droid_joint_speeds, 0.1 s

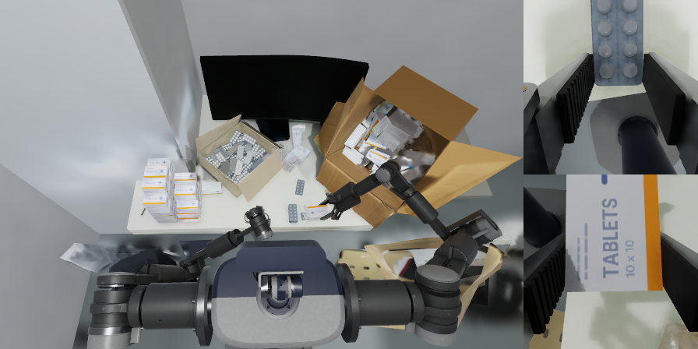R joints -52 46 49 -101 83 86 -57, 406 -228 59, -5 50 -86, 99 10 0, 51. L joints -101 -108 160 -103 11 116 -56, 381 40 16, 27 -4 -96, -16 -99 -1, 34. Camera -93 34 1283, 49 -1 -87, -2 -100 0

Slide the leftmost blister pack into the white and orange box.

[0.00, 0.00, 0.00, 0.00, 0.00, 0.00, 0.00, 0.34, -0.10, 0.03, 0.06, -0.13, -0.10, 0.08, 0.25, 0.59]
